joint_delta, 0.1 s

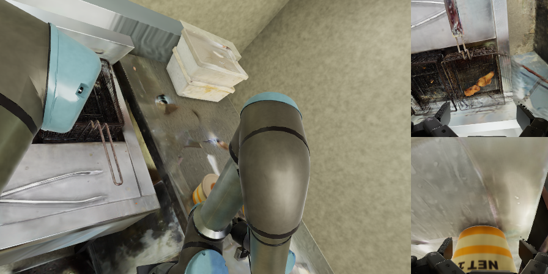R joints -28 -110 156 -108 -53 -130, 207 -486 60, 70 5 -71, -7 100 0, 88. L joints 73 -126 112 -104 -82 -15, 380 311 418, 47 1 -88, -3 100 0, 88. Camera -49 207 776, 53 -61 -58, -23 -77 60

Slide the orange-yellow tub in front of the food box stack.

R578535526379535596500
